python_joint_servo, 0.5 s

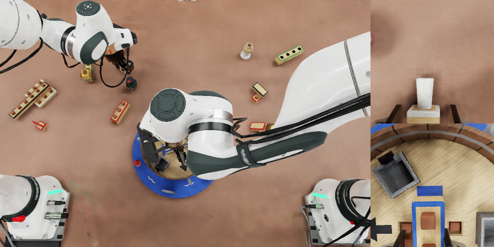R joints 32 24 43 -118 -23 134 -23, 167 34 123, 0 0 -100, 93 36 0, 43. L joints -24 31 -1 -121 3 155 2, 538 285 16, 5 -3 -100, -48 -88 0, 55. Camera 0 1 849, 32 1 -95, 1 -100 0
right.servo_j([0.564, 0.422, 0.743, -2.061, -0.397, 2.333, -0.396])
right.gripper.move(0.043)
left.servo_j([-0.422, 0.533, -0.011, -2.112, 0.047, 2.701, 0.035])
left.gripper.move(0.055)

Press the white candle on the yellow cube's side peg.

right.servo_j([0.569, 0.434, 0.737, -2.059, -0.405, 2.341, -0.390])
right.gripper.move(0.003)
left.gripper.move(0.056)
